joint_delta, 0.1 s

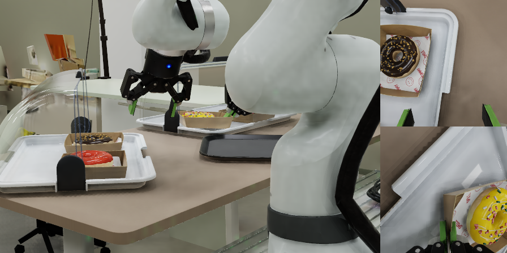R joints 126 -29 -114 -140 -13 180 -125, 569 -211 30, 36 46 -81, 50 64 58, 7. L joints -20 -15 0 -155 -2 172 16, 480 220 104, 44 -19 -88, -54 -84 -9, 88. Camera -380 1171 299, 61 -77 -17, -79 -62 0

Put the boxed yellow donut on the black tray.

R434514568495502468507501
